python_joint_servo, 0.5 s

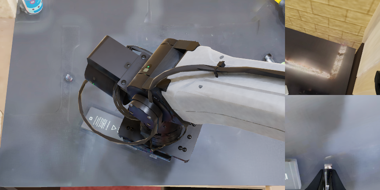R joints 36 90 47 -48 -2 76, 190 -88 15, -3 2 -100, -65 -76 0, 8. L joints 18 52 64 -49 14 9, 273 279 292, 81 1 -59, 3 -100 2, 98. Camera 32 -5 700, 33 -12 -94, -32 -95 1
right.servo_j([0.624, 1.571, 0.825, -0.835, -0.034, 1.329])
right.gripper.move(0.008)
left.servo_j([0.322, 0.910, 1.116, -0.856, 0.250, 0.161])
left.gripper.move(0.098)

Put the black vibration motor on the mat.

right.servo_j([0.624, 1.572, 0.818, -0.828, -0.034, 1.329])
right.gripper.move(0.021)
